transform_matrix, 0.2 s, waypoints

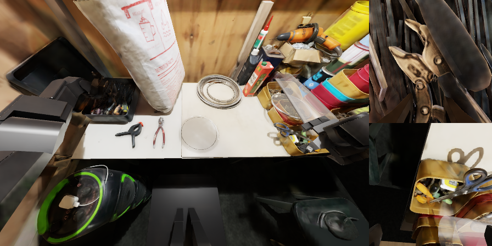R 343 -487 206, 13 -41 -90, 96 29 0, 99. L 692 492 87, 40 -6 -92, -14 -99 1, 30. Base. Camera 220 26 568, 51 -3 -86, -2 -100 2
right matrix: -0.258 0.958 0.126 0.343 0.864 0.287 -0.413 -0.487 -0.431 0.002 -0.902 0.206; gripper: 0.099
left matrix: 0.907 -0.140 0.398 0.692 -0.125 -0.990 -0.065 0.492 0.403 0.009 -0.915 0.087; gripper: 0.030
base: 0.000 0.000 0.000

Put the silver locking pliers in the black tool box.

right matrix: -0.259 0.958 0.127 0.343 0.865 0.288 -0.412 -0.487 -0.431 0.003 -0.902 0.206
left matrix: 0.915 -0.125 0.385 0.678 -0.109 -0.992 -0.063 0.491 0.390 0.016 -0.921 0.104; gripper: 0.031
